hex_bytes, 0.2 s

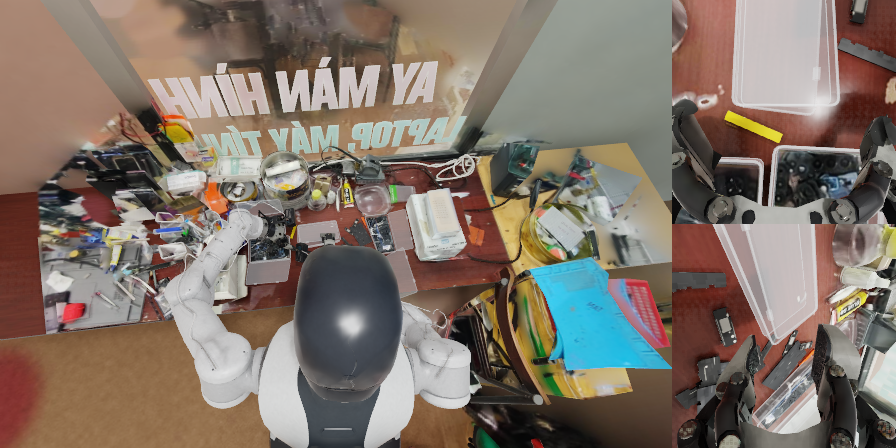R -29 1148 445, -11 75 65, 4 -65 76, 48. L -162 1185 487, 72 68 13, 17 1 -99, 120. Camera 1237, 1 91 41, 100 -1 0

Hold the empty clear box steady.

84A7E78188237FA792AAA8018088068018127F7000
